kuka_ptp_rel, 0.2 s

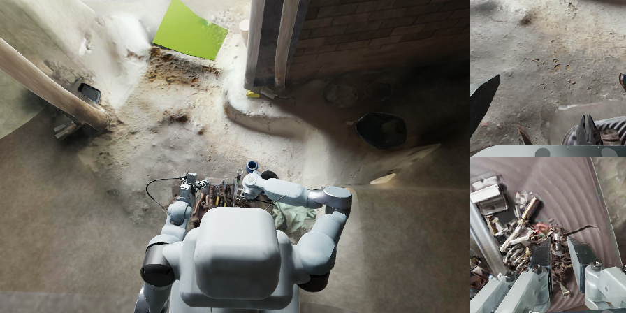R joints -18 60 -61 94 142 1 69, 295 -54 115, -8 3 -100, -35 -94 -1, 17. L joints 93 -75 -28 -115 -10 30 1, 411 214 231, 79 -11 -60, -15 -99 -1, 101. Camera 27 7 1533, 35 1 -94, 4 -100 0

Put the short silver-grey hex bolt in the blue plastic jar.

R: PTP_REL {A1 0.01, A2 0.20, A3 -0.47, A4 -0.49, A5 0.00, A6 0.07, A7 -0.55}
R: GRIP(15.9)
